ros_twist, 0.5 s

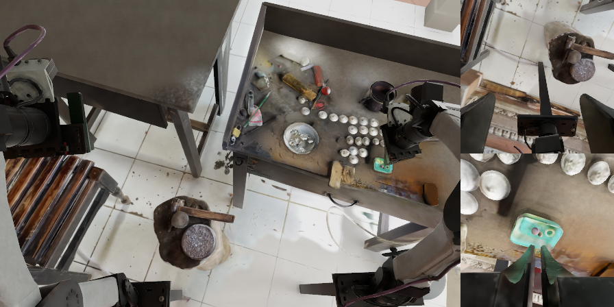R 331 -404 45, 16 0 -99, 8 -100 1, 6. L 274 356 324, 49 0 -87, 3 -100 1, 87. Camera 17 58 839, 40 -2 -91, -4 -100 0

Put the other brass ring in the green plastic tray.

right_twist: {linear: {x: -0.002, y: -0.014, z: -0.033}, angular: {x: 0.02, y: 0.10, z: -0.05}}
right_gripper: {position: 0.004}
left_twist: {linear: {x: 0.000, y: 0.000, z: 0.000}, angular: {x: 0.00, y: 0.00, z: 0.00}}
left_gripper: {position: 0.087}
